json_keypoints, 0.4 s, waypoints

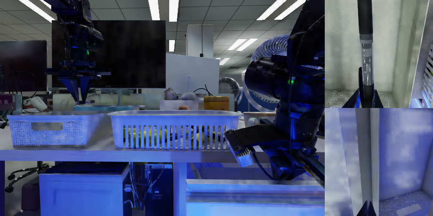R 292 -216 -34, 35 -1 -94, 93 -2 35, 0. L 466 218 118, 13 1 -99, 3 -100 0, 14. Camera -31 -9 103, 100 1 -2, 1 -100 0
{"right": {"points": [249.8, -214.6, 77.9, 282.9, -215.6, -37.8, 301.6, -216.1, -30.7]}, "left": {"points": [450.2, 217.0, 236.9, 466.4, 200.9, 117.9, 465.3, 234.9, 118.0]}}

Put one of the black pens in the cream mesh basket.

{"right": {"points": [211.7, -213.9, 78.9, 218.5, -213.0, -41.3, 238.3, -213.5, -38.5]}, "left": {"points": [450.7, 218.8, 234.2, 464.1, 208.3, 115.0, 464.2, 228.3, 114.9]}}
